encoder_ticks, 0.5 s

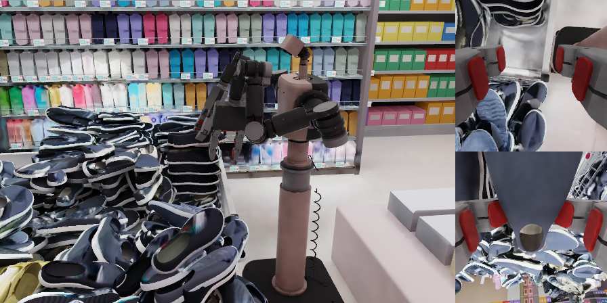R joints -13 116 -154 77 39 -107 76, 485 -37 422, 46 16 -87, -15 98 10, 39. L joints -158 -100 121 -108 -63 137 -1, 378 177 407, 13 -31 -94, -99 -8 -11, 84. Camera 525 1774 1015, -10 -93 -34, -99 10 0
1896,3371,291,2929,2497,825,2909,39,253,907,3424,820,1335,3605,2039,84

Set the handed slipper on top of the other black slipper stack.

1892,3402,271,2904,2466,810,3009,3,249,902,3447,829,1346,3607,2038,86
